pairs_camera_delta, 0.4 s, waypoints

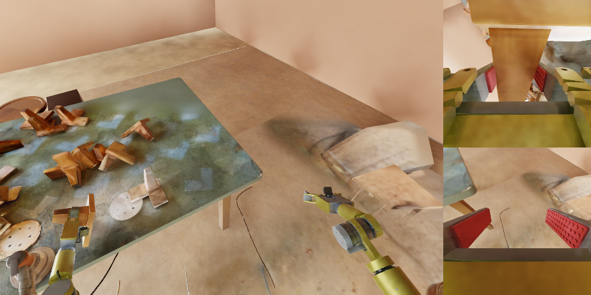R 412 201 927, 0 -4 100, 100 0 0, 83. L -559 260 799, -48 -26 84, -25 96 15, 47. Base. Camera 915, 0 -69 -72

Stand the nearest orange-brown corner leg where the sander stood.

R: position x=+0 y=+0 z=+0 rotation rx=+0.1 ry=+0.0 rz=-0.1 | L: position x=+4 y=+19 z=+0 rotation rx=-6.0 ry=-14.1 rz=+18.5 grip=-44 | base forward=+0 left=+0 turn_left=+0.0
